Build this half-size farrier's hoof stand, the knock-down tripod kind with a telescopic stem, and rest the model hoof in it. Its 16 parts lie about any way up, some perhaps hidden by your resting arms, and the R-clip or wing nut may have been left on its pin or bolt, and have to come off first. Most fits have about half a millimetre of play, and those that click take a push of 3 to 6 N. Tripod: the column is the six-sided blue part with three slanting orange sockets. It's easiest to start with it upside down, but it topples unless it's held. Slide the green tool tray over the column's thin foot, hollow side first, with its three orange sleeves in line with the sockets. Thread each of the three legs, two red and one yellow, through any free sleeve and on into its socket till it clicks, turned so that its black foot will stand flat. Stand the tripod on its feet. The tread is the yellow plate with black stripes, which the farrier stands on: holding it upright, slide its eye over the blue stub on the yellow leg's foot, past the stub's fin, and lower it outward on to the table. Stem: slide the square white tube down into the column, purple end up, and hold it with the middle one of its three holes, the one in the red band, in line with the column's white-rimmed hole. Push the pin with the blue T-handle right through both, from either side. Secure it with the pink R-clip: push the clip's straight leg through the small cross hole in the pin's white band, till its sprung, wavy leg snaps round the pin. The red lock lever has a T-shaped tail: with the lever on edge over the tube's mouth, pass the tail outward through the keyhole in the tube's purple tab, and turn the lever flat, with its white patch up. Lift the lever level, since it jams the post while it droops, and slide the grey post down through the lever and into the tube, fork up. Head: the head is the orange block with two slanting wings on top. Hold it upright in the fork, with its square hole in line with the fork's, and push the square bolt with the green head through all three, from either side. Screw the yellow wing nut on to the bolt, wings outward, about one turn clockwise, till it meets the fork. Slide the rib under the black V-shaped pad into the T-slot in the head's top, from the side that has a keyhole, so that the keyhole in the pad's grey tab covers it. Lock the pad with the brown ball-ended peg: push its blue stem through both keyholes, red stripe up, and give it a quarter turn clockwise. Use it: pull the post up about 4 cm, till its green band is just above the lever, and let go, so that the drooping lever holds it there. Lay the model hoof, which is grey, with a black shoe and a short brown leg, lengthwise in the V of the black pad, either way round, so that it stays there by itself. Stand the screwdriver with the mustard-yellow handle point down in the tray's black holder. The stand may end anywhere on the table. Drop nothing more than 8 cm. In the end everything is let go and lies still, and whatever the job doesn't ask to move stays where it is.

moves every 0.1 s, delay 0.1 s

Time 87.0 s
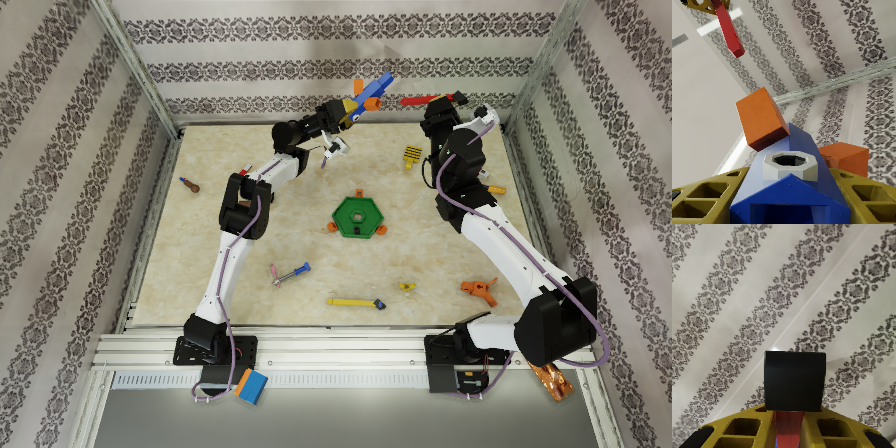C561 R553637401506489599557582506012 L511665427590458510532580550038

R497502499
R497502499
R498502499
hold
